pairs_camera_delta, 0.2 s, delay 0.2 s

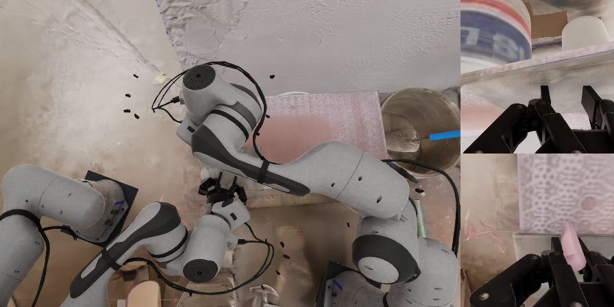R -49 -21 915, 5 39 92, 100 -8 -1, 19. L -9 78 905, 16 -49 86, -96 -28 2, 42. Camera 1242, 4 -18 -98

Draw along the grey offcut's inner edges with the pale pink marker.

R: position x=-40 y=+1 z=+8 rotation rx=+0.5 ry=-2.5 rz=+1.9 grip=-18 | L: grip=+1
